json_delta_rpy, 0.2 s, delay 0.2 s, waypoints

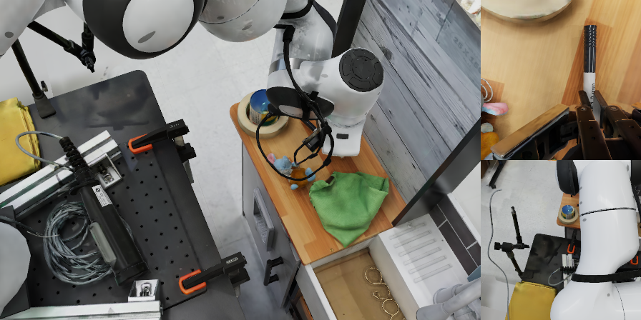R 646 115 17, 9 20 -98, 93 34 16, 11. Camera 297 -308 923, 16 43 -89, 94 -34 0

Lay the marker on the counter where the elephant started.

{"arm": {"position": {"x": 2.2, "y": 0.6, "z": 1.7}, "rotation": {"roll": -0.2, "pitch": 0.0, "yaw": -0.5}, "grip": 0.00}}
